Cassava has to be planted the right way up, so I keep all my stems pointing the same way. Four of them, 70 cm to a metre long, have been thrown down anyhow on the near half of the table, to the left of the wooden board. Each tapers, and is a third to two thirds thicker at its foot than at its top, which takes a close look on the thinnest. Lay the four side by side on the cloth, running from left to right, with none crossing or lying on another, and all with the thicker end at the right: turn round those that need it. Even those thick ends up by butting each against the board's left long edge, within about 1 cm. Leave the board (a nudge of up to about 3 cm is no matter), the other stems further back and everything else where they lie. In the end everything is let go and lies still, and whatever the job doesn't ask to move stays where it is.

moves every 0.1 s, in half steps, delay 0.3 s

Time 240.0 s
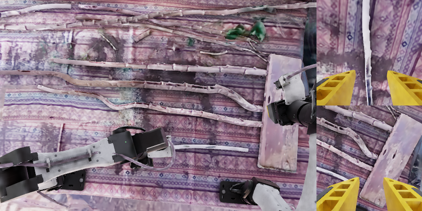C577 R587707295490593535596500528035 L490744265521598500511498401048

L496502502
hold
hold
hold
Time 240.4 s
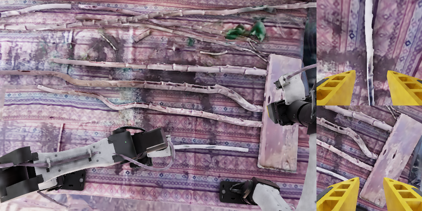C577 R587707295490593535596500528035 L490744266520598502511500401048

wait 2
L500522500
L500544500
L500558500
L500560500
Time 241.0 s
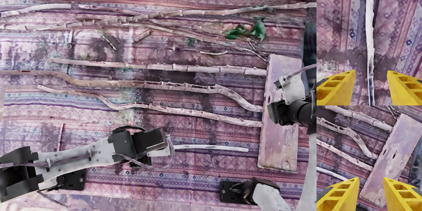C577 R587707295490593535596500528035 L489745266520598502512499401048

L500546500
L502536500
L504526500
L504520500
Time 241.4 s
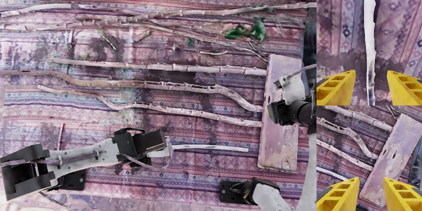C577 R587707295490593535596500528035 L489755266519598502512499401048

L504514500
L504510500
L506506501502500498460
L506506501502500498460
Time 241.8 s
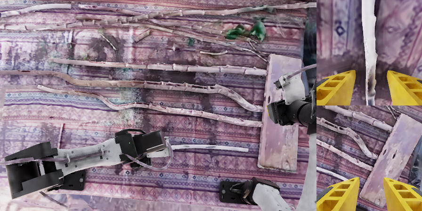C577 R587707295490593535596500528035 L489758266518598501512499401048

L502506498500500498476
L502506496498500500488
L502506496498500500488
L502506498500500500488
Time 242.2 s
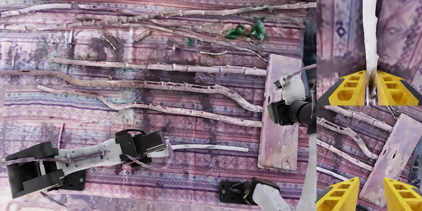C577 R587707295490593535596500528035 L489758266519598503512500401013

L502506496
L500506496
L502484500
L502462502
L510426521501500494490
L520392542501500488490
L537368561504502476490
L554354569507506466490
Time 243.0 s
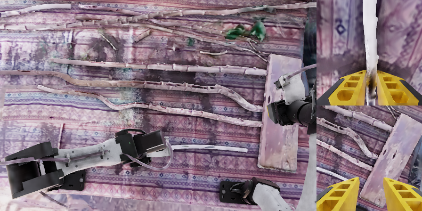C577 R587707295490593535596500528035 L487757266515599501513499401013

L549370557507508468490
L540390546506510472490
L530422523504510478490
L525440510504508482490
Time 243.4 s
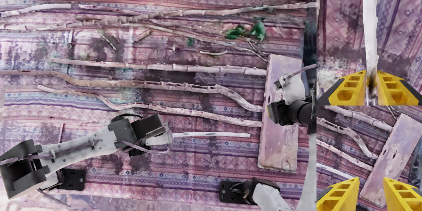C577 R587707295490593535596500528035 L489741277520598503516499401013

L524450502503508484490
L522452504503506484490
L524452504503506484490
L522452504503504484490
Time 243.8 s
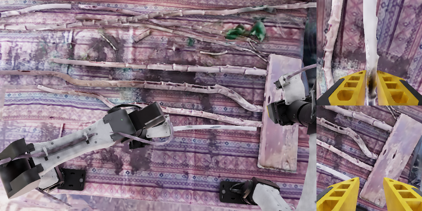C577 R587707295490593535596500528035 L490738279522598502514499401013

L518460504503504486490
L510474501503502492490
L504490500
hold
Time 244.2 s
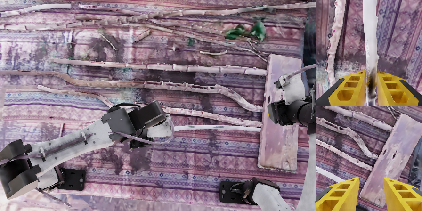C577 R587707295490593535596500528035 L492733279527596503512499401013

hold
hold
L513502515500496500490
L525502532500492500490
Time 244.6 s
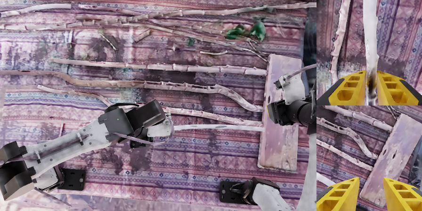C577 R587707295490593535596500528035 L493732279528596503512499401013

L543506556500484502490
L550518569497478506490
L561524586497468506490
L570522598497458506490
L563520604497440506490
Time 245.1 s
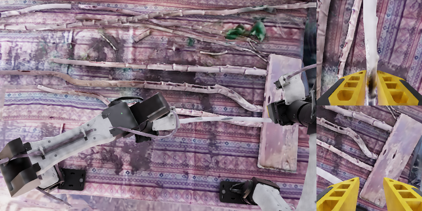C577 R587707295490593535596500528035 L499729287530595505516500401013

L551522601497426506490
L516524570497414506490
L488524545499408506490
L458522516499404508490
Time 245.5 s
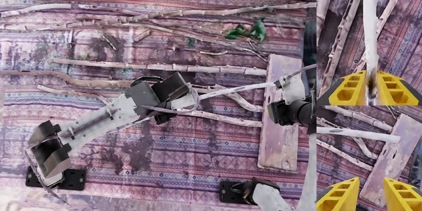C577 R587707295490593535596500528035 L512729302529595511538499408013

L446520503499402506490
R475502492502494502500 L429520488501402506490
R449504484504488502500 L420512477501402506490
R410508468508478505500 L420502473504402504490
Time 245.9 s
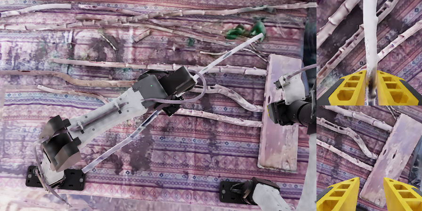C577 R587707295490593535596500528035 L509731307521596520574498433013

R389510458511474507500 L420500475506402503490
R368514448511470509500 L420504477508402503490
R356518445511470511500 L420508479508402505490
R352522443509472511505 L423508481508402505490
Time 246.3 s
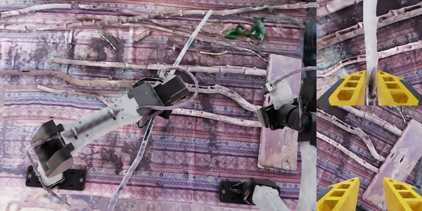C577 R574708292484591538591499542035 L498731303508597524596500472013

R357524441507476511505 L427508484510402503490
R360526444505480510500 L431508486510406503490
R364528448505482510500 L435506488510408505490
R369534456503484508500 L442508493510414505490
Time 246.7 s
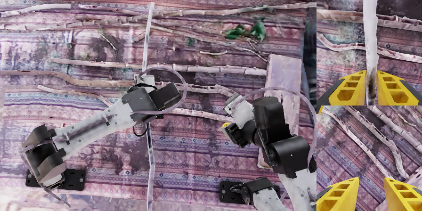C577 R545710282466585539574499567039 L487731299494597525598502518013

R373542463501484506500 L450508498510422503490
R403560487500494502505 L460508502510432503490
R429578508498502498505 L461508505508440505490
R462572521499508494500 L469508505507452507490
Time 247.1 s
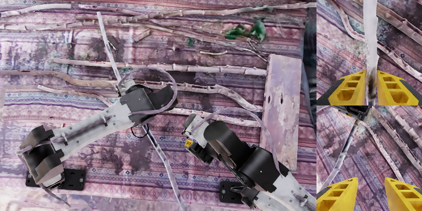C577 R518712272450579535558500582039 L481731296484596521583502555013

R478564520499508494500 L477508506506462505490
R495540514499506494500 L485508507506474505490
R503524506498506496500 L489510507506484505490
R506514505500506496500 L492510505503490506490
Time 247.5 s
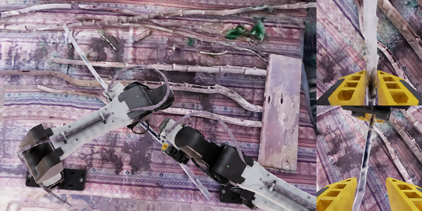C577 R507722274449579534556500583044 L476731296479596517567502574013

R506512503500506498500 L492510505503494506490
R506512503500506498500 L492510505503494506490
R506512503 L492510505503496506490
R504508502 L492510505501496506490
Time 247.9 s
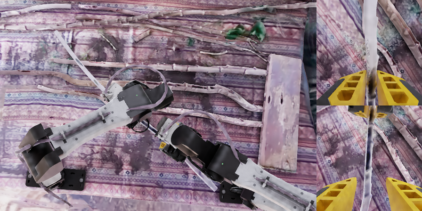C577 R507724275450579534557500582044 L476730296478596517564500577013

R502504502 L492510503501498508490
L494510503501498506490
L496506502
hold
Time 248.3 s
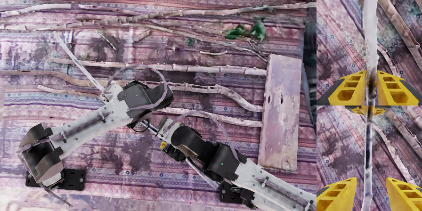C577 R507725275451580535558500581044 L476731296477596518562500578013

hold
hold
hold
R488516505
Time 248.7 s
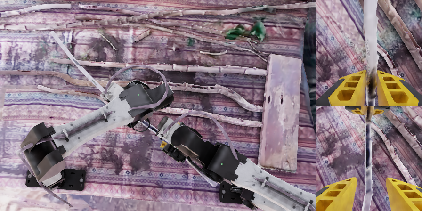C577 R507725275451580536559500581044 L475731297475595518562501579013

R475532512500498500500
R475546514
R479548514
R481538512
R483532511
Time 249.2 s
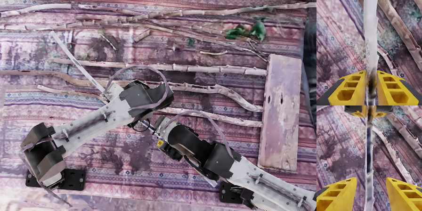C577 R504729277451579536559500581044 L475731297475595518562501579013

R489524509
R491518507
R496510504
R500504502
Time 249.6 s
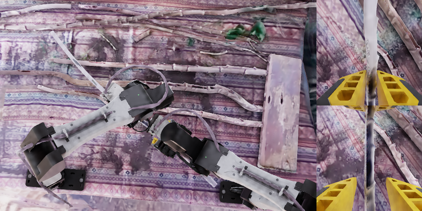C577 R500735279451580536559500581044 L475731297475595518562501579013

hold
hold
R500504502500502500500
R500510502500506500500
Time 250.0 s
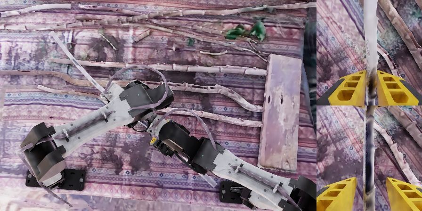C577 R500736279451580535559500581044 L475732296475595518562501579013

R502510502498506498460
R502508500498504498460
R502502500500504498479
R504502504500504498485
R501498506500504500486 L498500498498500500509
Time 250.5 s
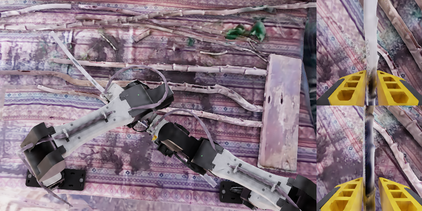C577 R499737279451580535559500581015 L475732297475595519562501579013

R499494508502504502486 L498498498
R497490510504504504490 L500498498498500500529
R495488512504504504490 L500498498498500500528
R507488513504494504490 L502472500500500500514
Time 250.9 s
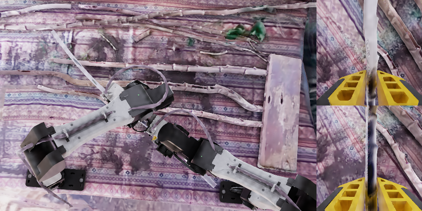C577 R499737279451580535559500581015 L475732297475595519562501579013

R519490514502486504490 L502444500
R537490513500470504490 L497414516503500494500
R551488514500460504490 L488402527505500492500
R555482509502444504490 L484430527505500492500
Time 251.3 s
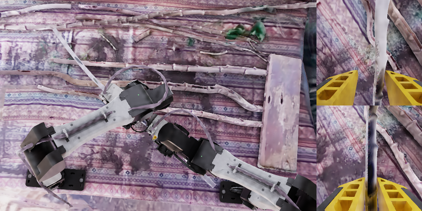C577 R500738280451580535558500581015 L473729295472595516562505578041

R556482501501432506490 L484458521507502491500
R550482498501428506490 L481476512505504492500
R543478496505428510490 L475480510505504494500
R524494500507434511490 L471484512504504496500
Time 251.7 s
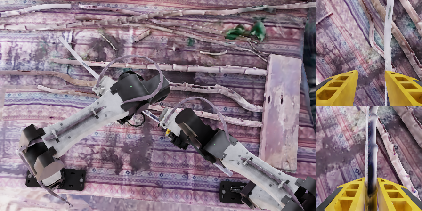C577 R513741284451584524547501588015 L471719298472595516560505580041

R513512507509442511490 L469488509
R501536508508458505490 L469490509
R495552506506472503490 L471488510
R498548502504482502490 L475488510
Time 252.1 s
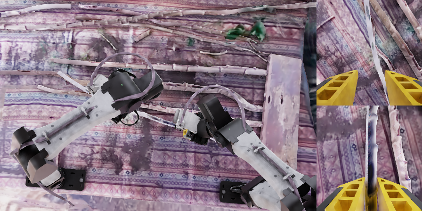C577 R524746283450586507522504597015 L466717298473595516560504580041

R513544489498488500490 L479490510504504496500
R519522492500492502490 L481490510
R518506500503494506490 L483490509
R514496503503494506490 L489490507
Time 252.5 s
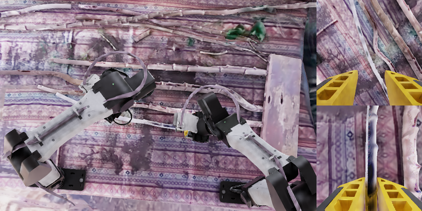C577 R525756283453588503512503599015 L463717298474595515561504579041

R508492503503494508490 L493490507
R506494501503496508490 L495490508
R504496498501496508490 L495492508
R500498500501498506490 L495492506
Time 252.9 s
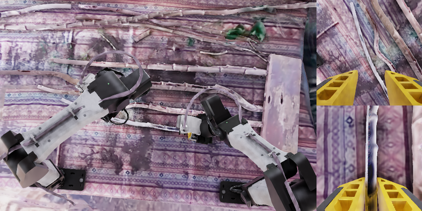C577 R528758283453588503511503599015 L461717298474595515561504579041

R498502500 L495494506
L498498504
hold
R500502496
